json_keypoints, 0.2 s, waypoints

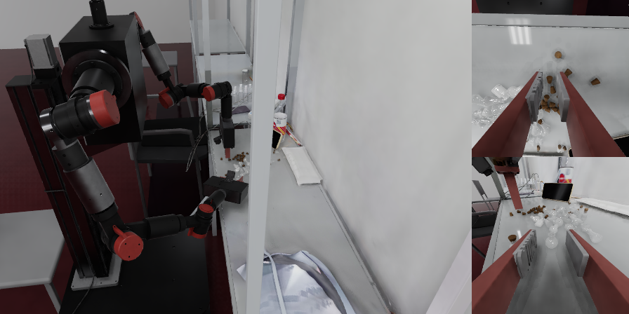R 381 -20 33, 45 85 -27, 88 -47 0, 34. L 370 151 36, 1 0 -100, 0 100 0, 15. Camera 218 -1068 844, 13 82 -56, 99 -15 0
{"right": {"points": [327.0, -121.6, 65.7, 357.7, -7.0, 33.1, 405.0, -32.3, 33.2]}, "left": {"points": [369.4, 151.1, 156.1, 370.3, 168.2, 36.0, 370.2, 133.4, 36.1]}}

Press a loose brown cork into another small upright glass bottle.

{"right": {"points": [327.2, -119.9, 62.6, 358.1, -5.3, 30.4, 406.0, -30.9, 30.9]}, "left": {"points": [368.6, 151.2, 152.3, 369.1, 168.0, 32.2, 369.3, 133.0, 32.4]}}
